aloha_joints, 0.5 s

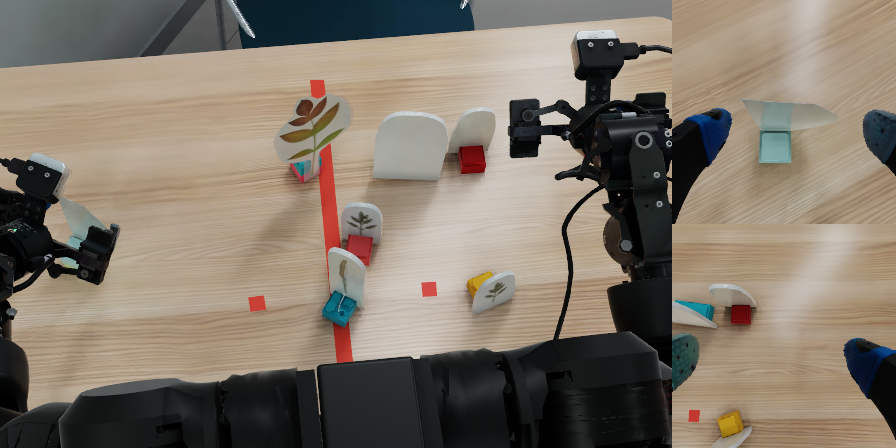R joints 18 35 -1 90 35 -3 -63, 393 -282 222, 67 -2 -74, -4 -100 -1, 92. L joints -25 -44 26 47 -32 -41 13, 382 284 111, 63 -36 -69, -49 -87 0, 88. Camera -154 39 1120, 44 -5 -90, -11 -99 0
[-0.445, -0.772, 0.451, 0.817, -0.558, -0.707, 0.233, 0.95, 0.314, 0.604, -0.014, 1.566, 0.612, -0.045, -1.098, 0.99]

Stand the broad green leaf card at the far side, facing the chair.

[-0.538, -0.749, 0.622, 0.700, -0.582, -0.685, 0.139, 0.43, 0.314, 0.604, -0.014, 1.566, 0.612, -0.045, -1.098, 1.00]
